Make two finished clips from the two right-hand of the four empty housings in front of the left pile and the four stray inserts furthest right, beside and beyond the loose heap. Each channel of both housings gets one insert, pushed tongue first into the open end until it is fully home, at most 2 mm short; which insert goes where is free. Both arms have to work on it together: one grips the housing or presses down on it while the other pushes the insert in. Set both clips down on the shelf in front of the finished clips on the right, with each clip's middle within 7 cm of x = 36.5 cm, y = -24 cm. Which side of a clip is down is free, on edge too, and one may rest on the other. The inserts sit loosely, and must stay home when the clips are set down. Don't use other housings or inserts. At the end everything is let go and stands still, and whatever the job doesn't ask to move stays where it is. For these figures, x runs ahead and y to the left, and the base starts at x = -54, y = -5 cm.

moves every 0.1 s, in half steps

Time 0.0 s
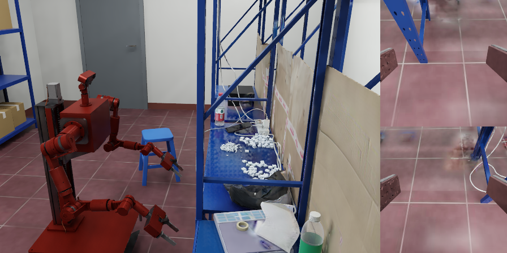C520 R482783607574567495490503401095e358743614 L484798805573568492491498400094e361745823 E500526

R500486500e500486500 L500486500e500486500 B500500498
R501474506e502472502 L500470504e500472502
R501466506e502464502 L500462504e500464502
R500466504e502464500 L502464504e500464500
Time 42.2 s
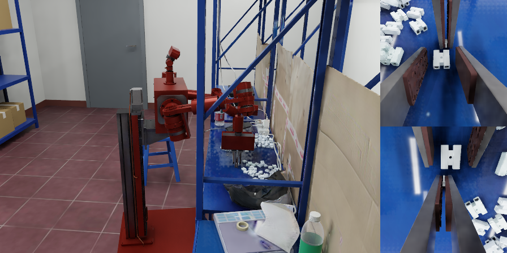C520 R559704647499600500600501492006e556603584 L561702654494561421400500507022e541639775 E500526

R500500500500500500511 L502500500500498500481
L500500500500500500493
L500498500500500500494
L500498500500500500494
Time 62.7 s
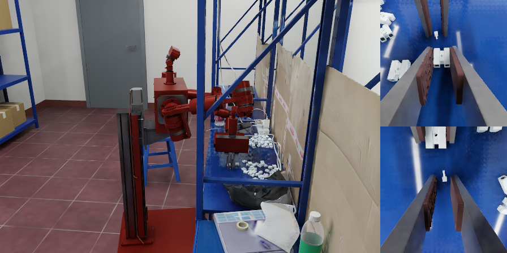C520 R550704640499600501599501490014e554600578 L550702651493561421400500509016e541637776 E500526

hold
hold
hold
hold
R500500498
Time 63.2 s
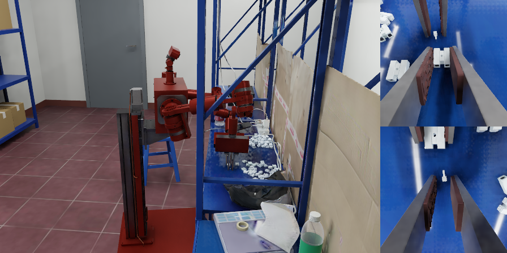C520 R550704640499600501599501490014e554600578 L550702651493561421400500509016e541638776 E500526

R501500494
R498500496
hold
hold
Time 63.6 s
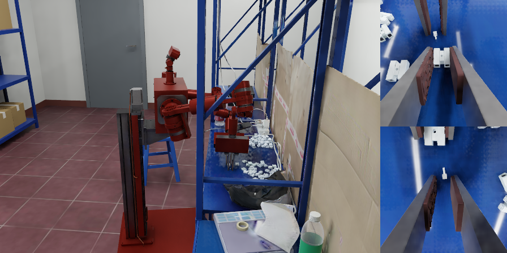C520 R550704639499600501600501490014e554600577 L550702651493561421400500509016e541638776 E500526

hold
R502500500500484500500
R504500500500468500500
R504498500500480500486
R502498500500496500486
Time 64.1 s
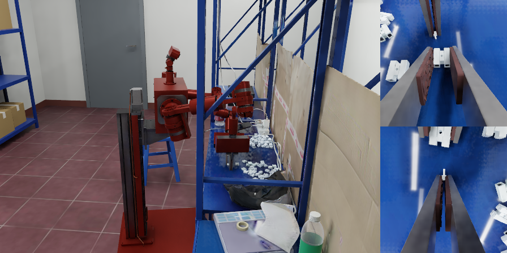C520 R551704639499600501600501505002e554601577 L550702651493561421400500509016e541638776 E500526

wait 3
R500498502
R500496504
R499494508500504500499
R499492510500506500499
R499496512500512500499
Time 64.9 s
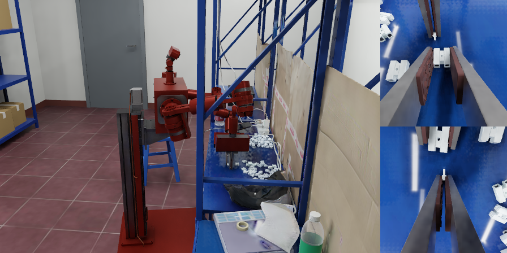C520 R551703641499600501600501501002e554600578 L550702651493561421400500509016e541638776 E500526

R501502514500518500499
R499502512500514500499
R499502508500510500499e501490514
Re499490510
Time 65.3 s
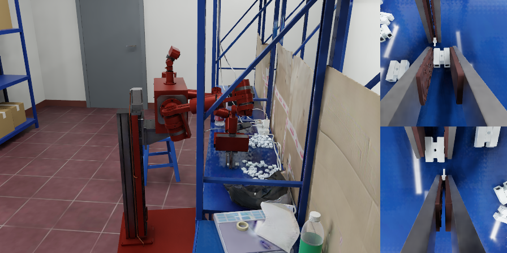C520 R551704643499600501600501491003e554600581 L550702651493561421400500509016e541638776 E500526

hold
hold
hold
R497498506
R495496510
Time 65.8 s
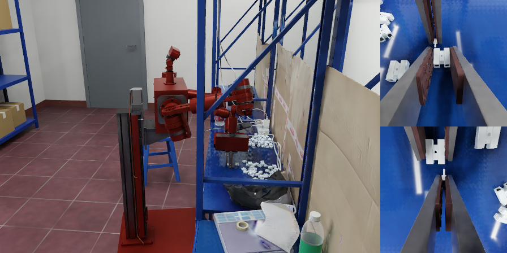C520 R550704643499600501600501491003e554599582 L550702651493561421400500509016e541638776 E500526

R495496506
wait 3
R500500502
R498500504
R499500508
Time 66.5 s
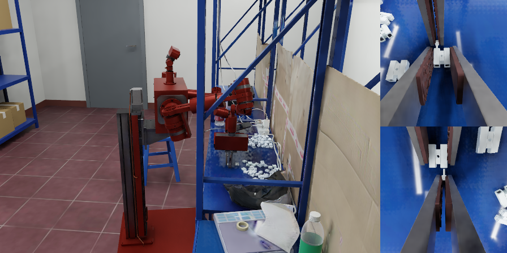C520 R550704644499600501600501491003e555599583 L550702651493561421400500509016e541638776 E500526

R501500510
R501500510
R501500510
R499500506
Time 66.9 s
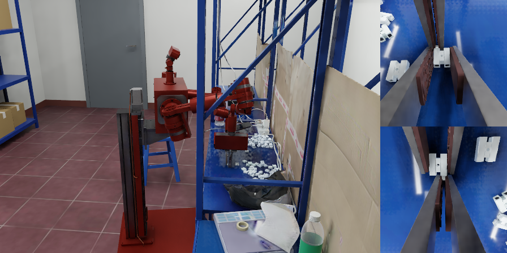C520 R550703646499600500600501491003e555599585 L550702651493561421400500509016e541638776 E500526

hold
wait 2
R500498500500500500514
R500498500500500500507
hold
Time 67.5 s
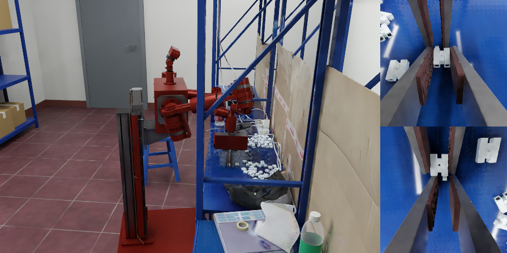C520 R550703646499600500600501491011e555599585 L549703651493561421400500509016e541638776 E500526

hold
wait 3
R501500494
R499500488
R499500488
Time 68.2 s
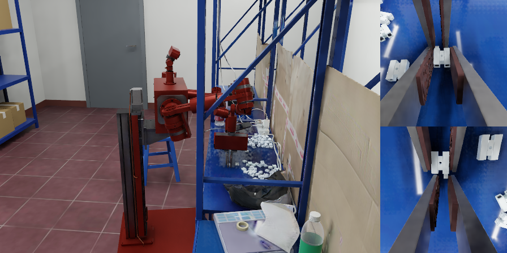C520 R550703645499600501600501490009e555599584 L550703651493561421400500509016e541638776 E500526

R499500488
R493500493
R488500499
R493500507
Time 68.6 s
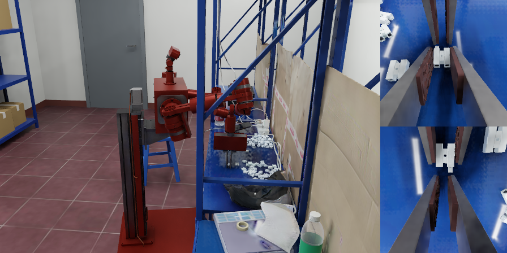C520 R548704644499600501600501490009e555599583 L550703651493561421400500509016e541638776 E500526

R501500514
R501498514
R501498512
R501500508
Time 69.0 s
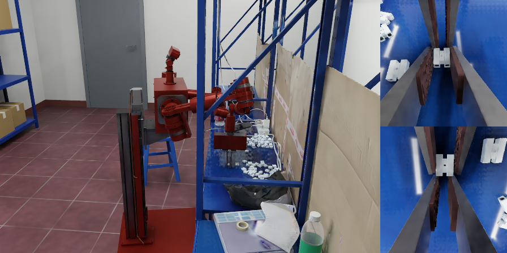C520 R549703646499600500600501491009e555598585 L550703651493561421400500509016e541638776 E500526

hold
R499500486
R497498474
R498498482e493488487
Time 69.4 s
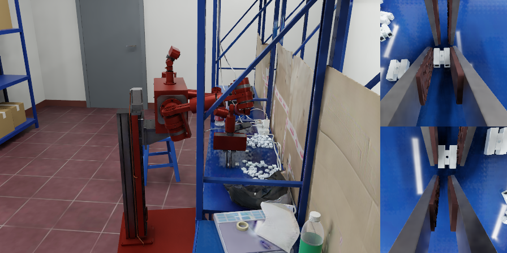C520 R548703644499600501600501490009e555598583 L550703651493561421400500509016e541638776 E500526

R501500494e496490500
hold
hold
hold
